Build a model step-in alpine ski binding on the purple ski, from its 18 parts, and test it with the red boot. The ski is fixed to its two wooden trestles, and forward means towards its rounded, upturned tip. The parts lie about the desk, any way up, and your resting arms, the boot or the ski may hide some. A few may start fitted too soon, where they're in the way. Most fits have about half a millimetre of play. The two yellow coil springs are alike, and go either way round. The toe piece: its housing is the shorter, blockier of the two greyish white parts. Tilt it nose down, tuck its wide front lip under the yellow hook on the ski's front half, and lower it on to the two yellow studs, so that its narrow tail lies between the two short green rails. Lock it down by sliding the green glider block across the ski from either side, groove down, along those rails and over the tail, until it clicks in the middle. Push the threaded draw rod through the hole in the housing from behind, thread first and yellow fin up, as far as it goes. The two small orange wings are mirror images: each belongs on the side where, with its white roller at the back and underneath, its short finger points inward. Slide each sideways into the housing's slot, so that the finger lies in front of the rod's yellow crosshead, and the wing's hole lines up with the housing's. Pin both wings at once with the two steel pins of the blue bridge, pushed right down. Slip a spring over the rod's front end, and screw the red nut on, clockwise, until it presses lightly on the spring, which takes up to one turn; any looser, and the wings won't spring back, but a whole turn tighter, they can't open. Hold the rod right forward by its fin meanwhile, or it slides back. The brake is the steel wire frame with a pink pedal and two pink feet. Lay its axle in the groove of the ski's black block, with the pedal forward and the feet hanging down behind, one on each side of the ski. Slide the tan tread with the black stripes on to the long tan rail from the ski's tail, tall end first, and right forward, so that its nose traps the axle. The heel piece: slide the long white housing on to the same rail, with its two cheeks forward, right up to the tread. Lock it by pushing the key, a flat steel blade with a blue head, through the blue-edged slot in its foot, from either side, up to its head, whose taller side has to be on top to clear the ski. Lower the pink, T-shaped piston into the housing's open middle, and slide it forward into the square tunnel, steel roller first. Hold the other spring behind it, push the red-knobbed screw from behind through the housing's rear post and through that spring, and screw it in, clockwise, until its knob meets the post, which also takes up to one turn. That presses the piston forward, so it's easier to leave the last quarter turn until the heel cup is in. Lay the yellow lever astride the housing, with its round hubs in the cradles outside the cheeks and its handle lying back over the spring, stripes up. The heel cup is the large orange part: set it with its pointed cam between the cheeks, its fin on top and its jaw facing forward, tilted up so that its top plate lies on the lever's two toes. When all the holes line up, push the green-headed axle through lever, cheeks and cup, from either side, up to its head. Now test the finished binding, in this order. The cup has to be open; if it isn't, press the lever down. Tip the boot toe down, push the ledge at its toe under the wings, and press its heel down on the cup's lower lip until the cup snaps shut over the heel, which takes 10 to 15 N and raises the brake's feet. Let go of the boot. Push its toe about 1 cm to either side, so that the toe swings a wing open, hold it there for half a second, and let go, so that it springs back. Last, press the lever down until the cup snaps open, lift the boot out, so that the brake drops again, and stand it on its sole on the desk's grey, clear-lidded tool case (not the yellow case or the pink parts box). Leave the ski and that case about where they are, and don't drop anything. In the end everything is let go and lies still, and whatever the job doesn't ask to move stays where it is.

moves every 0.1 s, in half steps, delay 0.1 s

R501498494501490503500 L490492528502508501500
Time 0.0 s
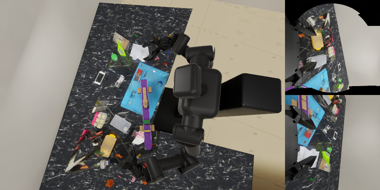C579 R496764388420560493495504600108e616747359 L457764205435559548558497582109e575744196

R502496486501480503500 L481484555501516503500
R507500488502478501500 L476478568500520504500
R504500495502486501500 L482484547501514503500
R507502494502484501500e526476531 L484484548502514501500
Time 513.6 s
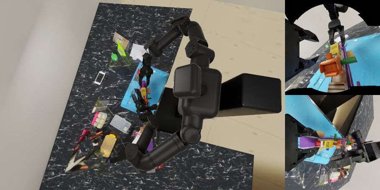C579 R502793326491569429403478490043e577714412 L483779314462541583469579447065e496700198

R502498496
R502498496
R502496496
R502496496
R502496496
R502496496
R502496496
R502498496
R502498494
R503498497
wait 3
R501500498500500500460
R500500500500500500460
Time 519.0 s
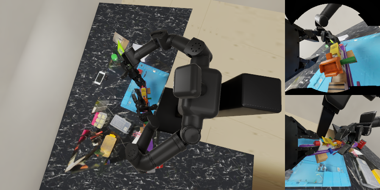C579 R502793325557549434430571493030e541723391 L483779314462541583469579447065e496700198

R512500514e500482515
R513500516e497478516
R515500521
R511500520
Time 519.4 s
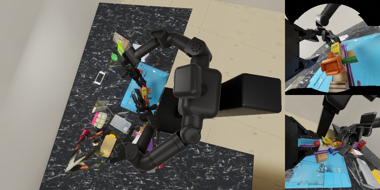C579 R504793326557549434430571493030e541721392 L483779314462541583469579447065e496700198

R506500516
R505500513
R505500513
R505500513
R505500513
R505500513
R505500513
R505500513
R505500513
R505500513
R505500513
R505500513
R505500513
R503498508501500498514
R501498503500500500512
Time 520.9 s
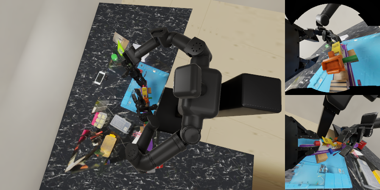C579 R504793327557549434430571493030e541720393 L483779314462541583469579447065e496700198

R500500504500500500510
hold
Re496492505
Re496490505
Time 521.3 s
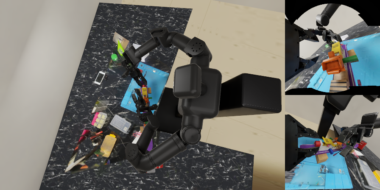C579 R505793326557548434431572492040e541720393 L483779314462541583469579447065e496700198

R498496506
R496496505
R497496503
R497496503
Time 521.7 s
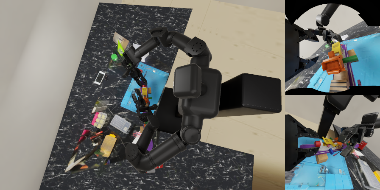C579 R505793327557549434430572493040e540719393 L483779314462541583469579447065e497699197

R497496503
R497496503
R497496503
R497498503
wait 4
R485486511 L506492470494498499500
R471472522501498503500 L512484442490496498500
R463466526501498507500 L514480432489496495500
R474476515 L510486456493498497500
R481480490500494511500 L507486457492498499500
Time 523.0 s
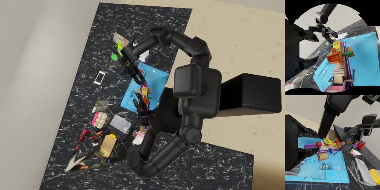C579 R499787331556550434429570492040e538716394 L486776303461548579472575441065e502693188

R482474466501488518500e480472500 L514486441488498497500
R478466454501486522500e477468499 L514482430486498496500
R486476472503490514500 L505486457492498499500
R488488471501490513500 L503486458494496499500
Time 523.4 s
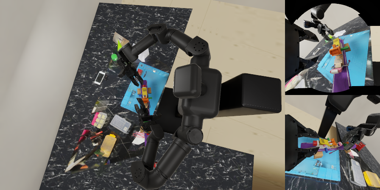C579 R495782325554557438422561488040e535712394 L488774291461555574474571434065e511686178

R484494461501488518500 L512488440489498495500
R482488451500484522500 L513486429487496495500e615484423
R488490467501490513500 L501484457493496501500e587500448
R487496469501490513500 L500484459495496502500
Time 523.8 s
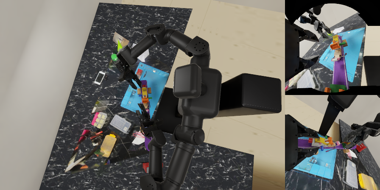C579 R492780318552564443416552482040e533711392 L491772280461561569477566429065e524679169

R483500462501488518500 L510490441490498498500
R484496452500486522500 L511486429486496496500e481382520
R490498467501490513500 L504490445487498499500e480408522
R490502467501490513500 L509494449490498498500
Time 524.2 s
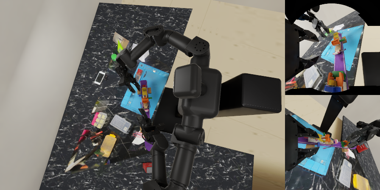C579 R489780311548570447412542476040e530710389 L493771269462567564480561423065e527667169

R482508460501488518500 L513494438489496495500
R482506451502484520500 L516494426486496496500
R490504467501490513500 L510496452490498498500
R490514467501490513500 L510498452490498498500
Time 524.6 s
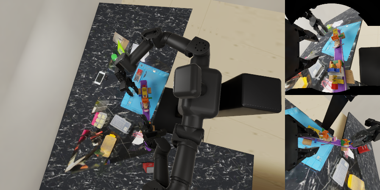C579 R485781303543576451410531470040e527711384 L495770257462572557483556419065e526652174

R483528462500488520500 L514494441488498497500
R485532453500486520500 L514496426484496496500
R493524471502492512500 L510496452490498498500
R502512486 L510498452490498498500
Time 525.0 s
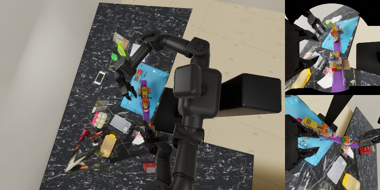C579 R482786296536581455409520463040e525712381 L498769245463578551485549414065e528641179

R502504496 L515496439489496495500
R503504497 L514496426486496496500e525456524
R503504497 L509498454492498499500e522474509
R503504497 L508498451490498498500
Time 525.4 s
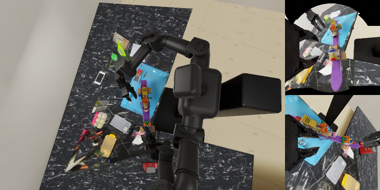C579 R481786296536582455409520463040e524712380 L500768234464582545488543411065e531634184

R503504497 L511498437488498497500
R503502499 L513498423486496496500
L509498449490496498500
L509498449490498498500
